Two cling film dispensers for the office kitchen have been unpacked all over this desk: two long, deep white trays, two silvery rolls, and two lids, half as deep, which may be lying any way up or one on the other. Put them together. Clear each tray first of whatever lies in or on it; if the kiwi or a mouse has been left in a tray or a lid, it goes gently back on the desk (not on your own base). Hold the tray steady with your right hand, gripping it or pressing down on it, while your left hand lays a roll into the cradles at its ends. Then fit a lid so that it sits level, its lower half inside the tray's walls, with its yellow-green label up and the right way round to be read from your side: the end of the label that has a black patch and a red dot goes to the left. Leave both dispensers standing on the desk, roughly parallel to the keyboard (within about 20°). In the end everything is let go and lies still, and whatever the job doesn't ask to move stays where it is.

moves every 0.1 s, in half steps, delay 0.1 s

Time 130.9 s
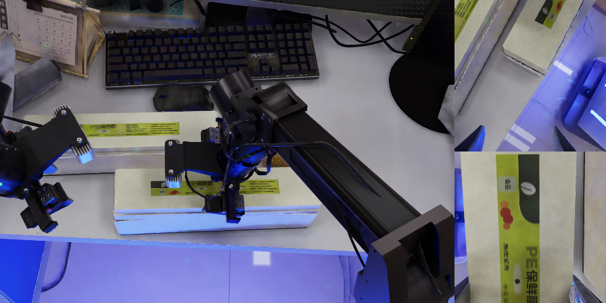C561 R503695336465594499494499600070 L452668325540589523552499415052

R498516501499500492490
R496514501
R496510500
R494506500
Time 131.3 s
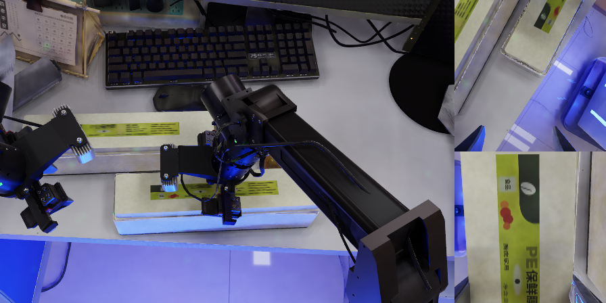C561 R503698336469595499494499600070 L452668325540589523552499415052

R494504500499500503517 L500500500500500500534
R495502498499500503517 L500500500500500500534
R497502497499500503514 L500500500500500500520
R497502497
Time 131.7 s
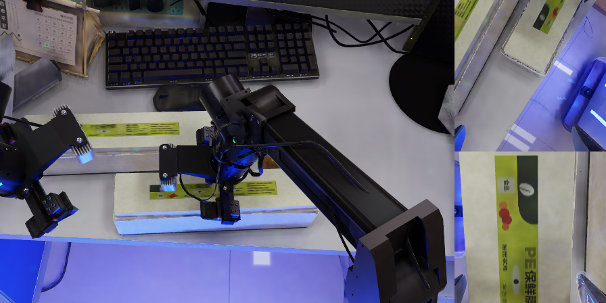C561 R502698337469595499494499600085 L452668325540589523552499415085

R499502496
R497500497
R497500497
R499498496
R499496496
R500486496
R502474495
R508454480
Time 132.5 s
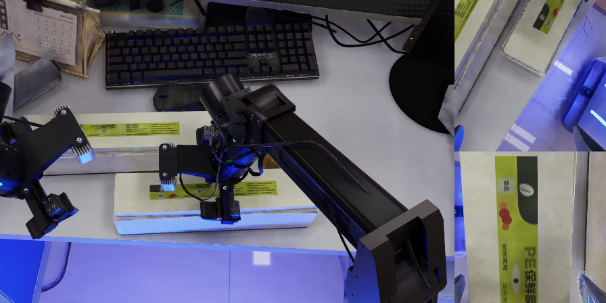C561 R502697337469595499494499600085 L452668325540589523552499415085

R512438463
R513434450
R513442444
R511450438
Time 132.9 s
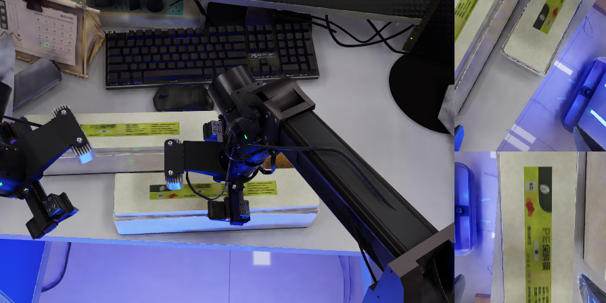C561 R505684330468595500494498600085 L452668325540589523552499415085

R510466452
R509470460
R508474465
R506474466
